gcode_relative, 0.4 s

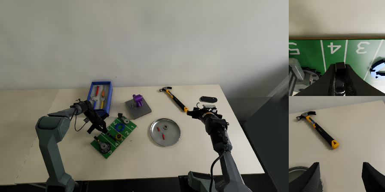R 304 -367 267, 75 -15 -64, -20 -98 -1, 56. L 320 189 45, -24 -34 -91, 76 -65 4, 11. Camera -111 -55 895, 64 -2 -77, -4 -100 0

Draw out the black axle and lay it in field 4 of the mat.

T1 G91 G1 X0.0 Y0.0 Z0.0 A0.0 B0.0 C0.0 S55.8
T2 G91 G1 X0.1 Y0.1 Z0.2 A-0.2 B0.0 C0.1 S0.0
